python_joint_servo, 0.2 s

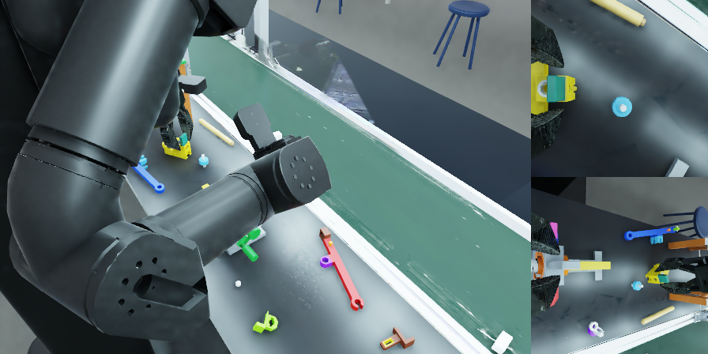R joints 45 -25 6 -130 30 3 67, 117 -72 153, -2 70 -71, 100 4 1, 26. L joints 28 67 -27 -129 24 53 -5, 141 290 41, 10 -15 -98, -83 -55 0, 50. Camera -169 -601 717, 42 62 -66, 83 -56 0
right.servo_j([0.781, -0.433, 0.109, -2.263, 0.529, 0.046, 1.171])
right.gripper.move(0.026)
left.servo_j([0.492, 1.167, -0.466, -2.244, 0.416, 0.929, -0.085])
left.gripper.move(0.050)

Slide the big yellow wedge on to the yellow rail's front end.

right.gripper.move(0.025)
left.servo_j([0.483, 1.161, -0.474, -2.240, 0.411, 0.929, -0.089])
left.gripper.move(0.047)
